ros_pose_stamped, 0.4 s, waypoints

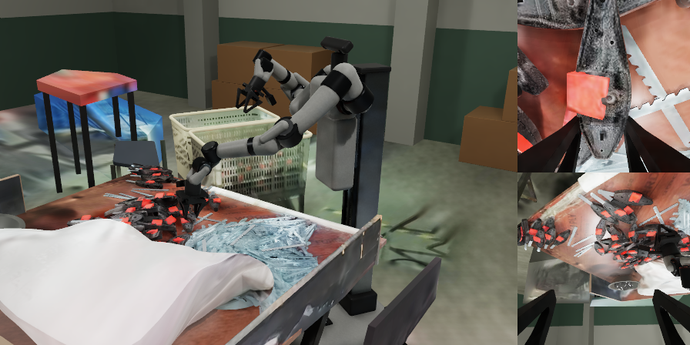R 276 -242 351, 57 3 -82, -2 100 1, 89. L 556 -1 31, 11 -5 -99, -98 -17 -10, 38. Camera 920 1698 825, -32 -88 -34, -94 35 0
right_pose: {position: {x: 0.2764, y: -0.2419, z: 0.3514}, orientation: {x: -0.009, y: 0.954, z: 0.011, w: 0.300}}
right_gripper: {position: 0.0893}
left_pose: {position: {x: 0.5559, y: -0.0013, z: 0.0315}, orientation: {x: -0.761, y: 0.646, z: -0.057, w: 0.015}}
left_gripper: {position: 0.0380}

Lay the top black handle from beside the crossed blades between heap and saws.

left_pose: {position: {x: 0.5424, y: -0.0022, z: 0.0583}, orientation: {x: -0.751, y: 0.658, z: -0.058, w: 0.014}}
left_gripper: {position: 0.0000}
